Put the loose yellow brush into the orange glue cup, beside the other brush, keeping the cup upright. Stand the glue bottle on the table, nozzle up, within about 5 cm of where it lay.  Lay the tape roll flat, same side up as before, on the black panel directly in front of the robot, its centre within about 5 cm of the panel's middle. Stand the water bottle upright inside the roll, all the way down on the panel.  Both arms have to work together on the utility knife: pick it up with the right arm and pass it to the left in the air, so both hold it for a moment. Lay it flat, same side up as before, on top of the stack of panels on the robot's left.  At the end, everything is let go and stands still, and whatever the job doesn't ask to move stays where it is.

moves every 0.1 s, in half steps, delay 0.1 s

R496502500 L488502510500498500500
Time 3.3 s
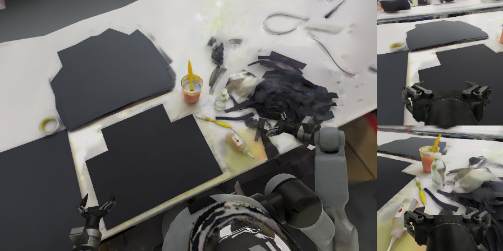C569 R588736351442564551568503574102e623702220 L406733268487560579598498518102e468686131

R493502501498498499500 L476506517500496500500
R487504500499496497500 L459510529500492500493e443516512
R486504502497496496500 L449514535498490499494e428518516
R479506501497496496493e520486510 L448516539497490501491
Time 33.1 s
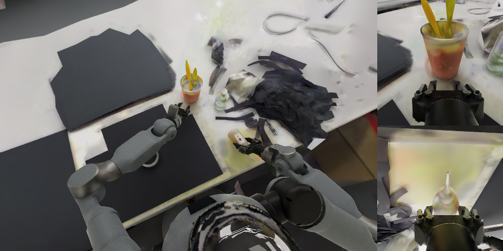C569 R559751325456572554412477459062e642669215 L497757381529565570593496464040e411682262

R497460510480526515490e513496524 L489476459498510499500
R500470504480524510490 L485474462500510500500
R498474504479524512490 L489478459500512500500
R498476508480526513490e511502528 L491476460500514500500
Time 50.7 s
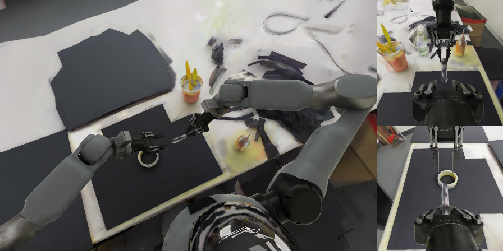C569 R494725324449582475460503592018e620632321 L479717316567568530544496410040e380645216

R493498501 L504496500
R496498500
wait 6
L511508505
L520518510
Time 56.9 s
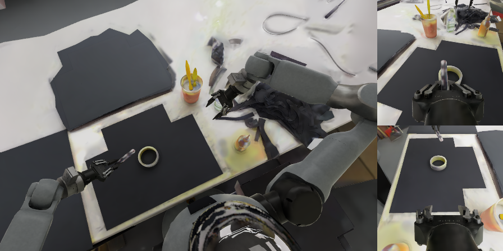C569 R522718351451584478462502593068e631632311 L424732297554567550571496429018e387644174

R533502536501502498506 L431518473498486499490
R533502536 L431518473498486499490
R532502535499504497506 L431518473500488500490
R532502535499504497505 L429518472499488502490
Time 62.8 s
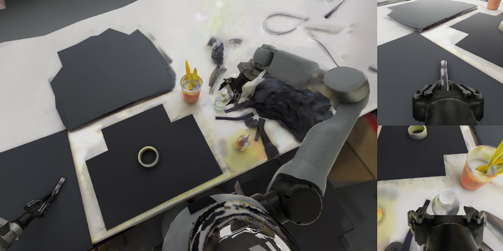C569 R541742381455587483468502595092e616632324 L342762267526567569594496467018e383651185

R498502499500500500460 L497502501500498500517
R500502500500500500460 L500500500500500500515
R500502500500500500460 L501500498498500499505
R500502500500500500460
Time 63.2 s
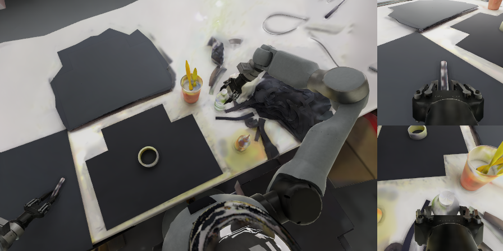C569 R540743381455587483468502595066e616632325 L342763267526567569595496468033e383652185

R500500500500500500460
hold
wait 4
R496486498 L498496499
R491470496 L499492497
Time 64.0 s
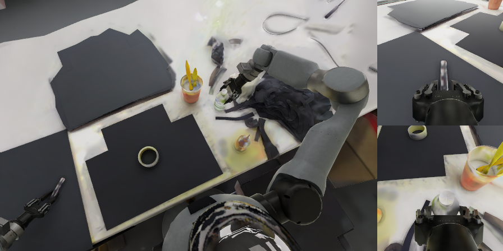C569 R540742380455588483468503595066e616631324 L342762267526567569595496468033e383651184

R475450488 L496484494
R462440482 L497478492
R449450468 L497472492502500501505
R441462462 L498470490502500501505
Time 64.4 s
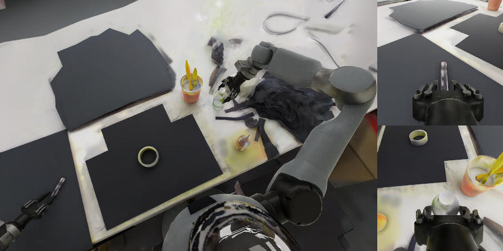C569 R534734377455588483469503595066e618628323 L341758265526567569595496468034e384649182

R438478454 L503468490500502500505
R436486453 L505468494
R434488452 L510468498
R434488452 L516468499
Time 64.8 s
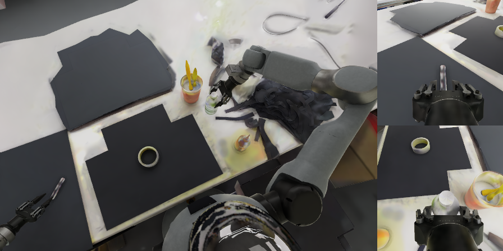C569 R523732368455588483469503595066e618626322 L342752263526568569594496467039e385646177

R436488453 L521470503503502499500
R437490452 L525474508
R437488452 L531480510503504499500
R435488451 L532482511
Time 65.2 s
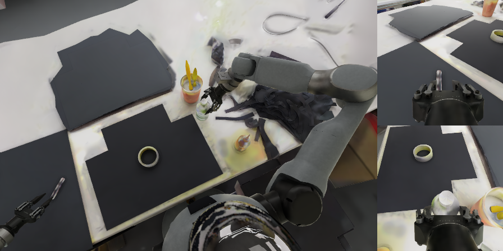C569 R511731359455588483469502595066e615625324 L346747264527567569594497466039e387642172

R437488452 L534486512
R437490452 L534486512501504498500
R437492452 L535486515
R438492450e477506515 L533486514503504499500
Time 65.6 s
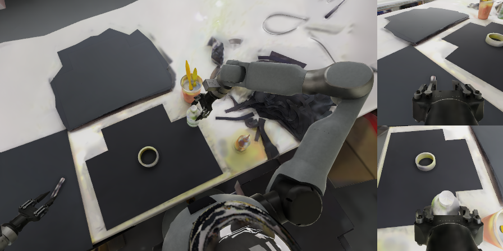C569 R500730350455588483469502595066e611624326 L352744266529566569593496464039e389640169

R438492450e474506516 L534488512
R438490450 L534488512503502499500
R438492450 L533486514503504499500
R440492451 L531488513
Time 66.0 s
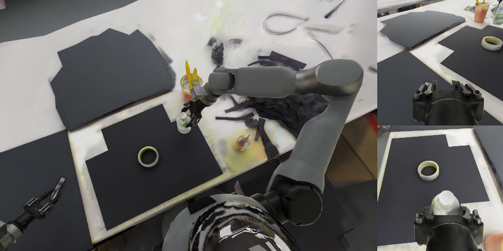C569 R488729341455588483469502595067e604625330 L359742268531565569593496462039e390638166

R440492451 L531486513501502498500
R439492452 L534486512501504498500e504484495
R438492450e443480517 L533486514e504484497
R440492451e438474514 L534488512503502499500
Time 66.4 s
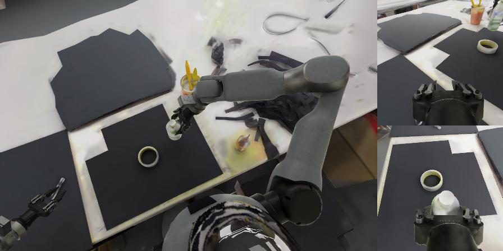C569 R476729332454587483469503595067e596624333 L364739270532565569592496461039e391636164

R443492452 L535490510503504499500
R444494455 L536492509
R440492451 L533490509501502498500
R440492451e428472505 L533488509501502498500
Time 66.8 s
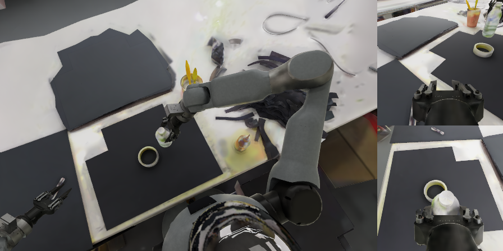C569 R465728323455588483469502595067e584621336 L371737272534564569591496459039e392634163

R440494451e421464502 L531488513503504499500
R447496459 L530488512
R466500474 L521492508
R469500481 L515494505
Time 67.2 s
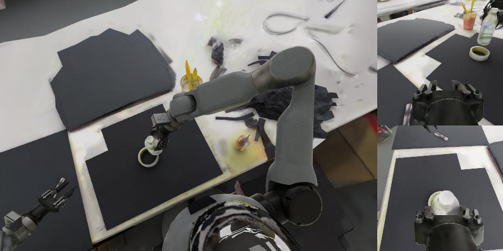C569 R455728314455588482468502595067e572617336 L376734274535563569590496458039e393633161

R470504483e453474492 L511496505
R470504479e447468490 L511494505
R478504490 L507496503501502498500
R485502495 L505498503
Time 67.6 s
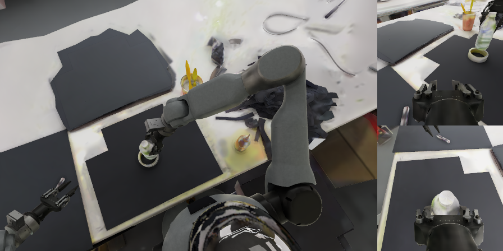C569 R450729311455588482468502595067e564615336 L379734274536563569590496457039e394633160

R487502494 L503498504
R487502494e478488496 L503498504
R487504494e477486493 L505498504
R489504499 L503498504
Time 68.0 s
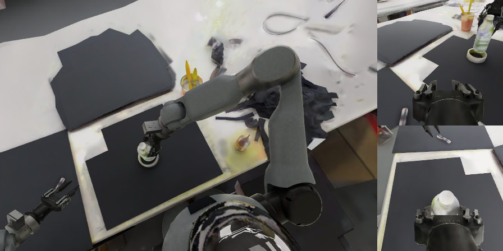C569 R448730309455587482468503595067e561614335 L379733275536563569590496456039e394633161

R491504500 L503498504
R490502497 L502498501
R490502497 L502498501
R492498498
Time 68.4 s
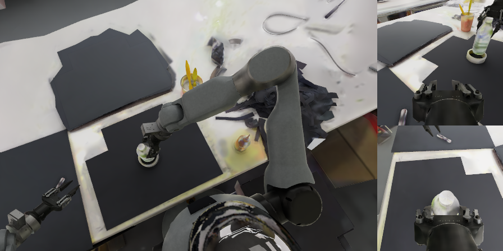C569 R447732308455588483468502595067e559614335 L380733275536562569590496457039e394633160

R493496501
R495494502
R496494500
R496494500
R496494500
R496496500
R497496501
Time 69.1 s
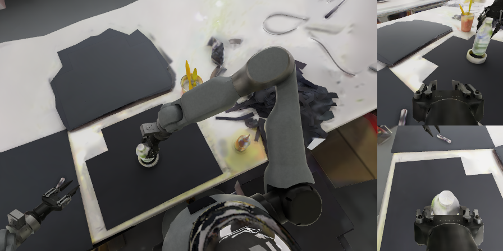C569 R446732308455588483468502595067e558614335 L380733275536562569590496457039e394633160

hold
hold
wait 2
R500512500
R501522503
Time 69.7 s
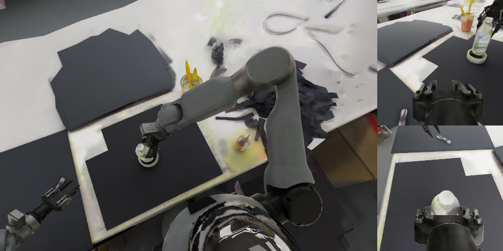C569 R446731308454587483468502595067e558615335 L380733275536562569590496457039e394633160

R504534502
R505536503
R506532501
R505526503
